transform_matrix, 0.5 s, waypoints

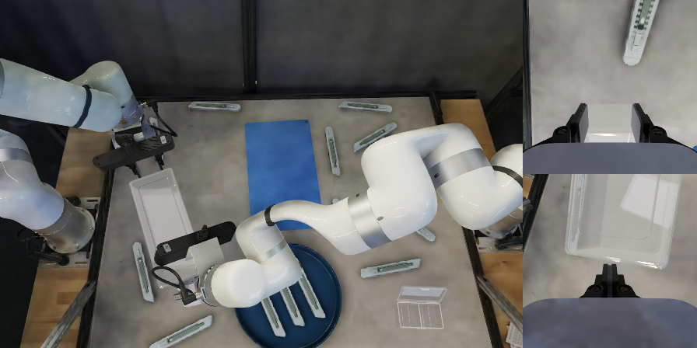R -167 226 64, 12 49 -86, 44 -81 -40, 0. L 140 342 63, -29 -10 -95, 34 -94 0, 50. Camera -323 60 978, 43 -1 -90, -3 -100 -1
right matrix: 0.892 0.435 0.120 -0.167 0.328 -0.808 0.490 0.226 0.310 -0.398 -0.863 0.064; gripper: 0.000
left matrix: 0.893 0.344 -0.291 0.140 0.328 -0.939 -0.104 0.342 -0.309 -0.002 -0.951 0.063; gripper: 0.050

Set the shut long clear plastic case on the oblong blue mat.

right matrix: 0.894 0.432 0.118 -0.165 0.327 -0.809 0.489 0.233 0.306 -0.399 -0.864 0.050
left matrix: 0.892 0.348 -0.288 0.135 0.334 -0.937 -0.100 0.341 -0.305 -0.007 -0.952 0.049
